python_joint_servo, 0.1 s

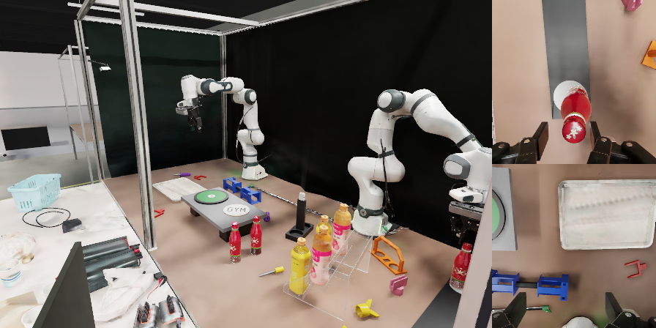R joints 8 -1 1 -93 -1 83 6, 502 -445 448, -15 -4 -99, 4 -100 3, 87. L joints 25 -15 52 -143 15 134 65, 101 973 189, 0 2 -100, 2 -100 -2, 51. Camera 1284 1222 755, -56 -78 -28, -82 58 0
right.servo_j([0.147, -0.019, 0.018, -1.616, -0.020, 1.451, 0.100])
right.gripper.move(0.087)
left.servo_j([0.433, -0.256, 0.901, -2.495, 0.267, 2.344, 1.131])
left.gripper.move(0.051)

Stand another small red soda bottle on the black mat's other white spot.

left.servo_j([0.473, -0.354, 0.834, -2.430, 0.316, 2.181, 1.086])
